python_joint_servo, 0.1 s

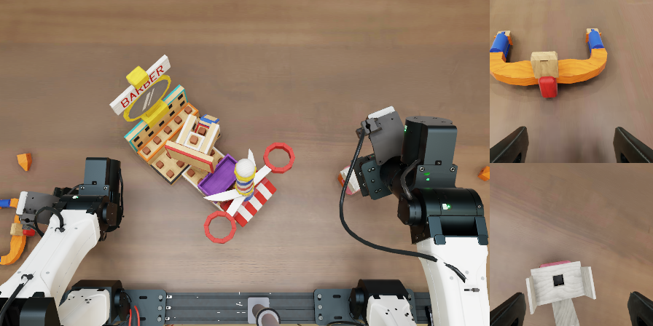R joints 0 57 55 -54 -1 -22, 258 -247 202, 56 0 -83, 31 -93 21, 71. L joints -1 72 25 -37 -52 -84, 171 378 69, 8 79 -61, 100 -8 2, 58. Camera 32 -2 896, 29 -1 -96, 0 -100 1
right.servo_j([-0.008, 0.993, 0.959, -0.944, -0.014, -0.383])
right.gripper.move(0.071)
left.servo_j([-0.011, 1.257, 0.438, -0.639, -0.914, -1.458])
left.gripper.move(0.058)

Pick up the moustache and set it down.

right.servo_j([-0.008, 0.993, 0.957, -0.941, -0.012, -0.383])
right.gripper.move(0.072)
left.servo_j([0.011, 1.288, 0.403, -0.642, -1.074, -1.519])
left.gripper.move(0.059)
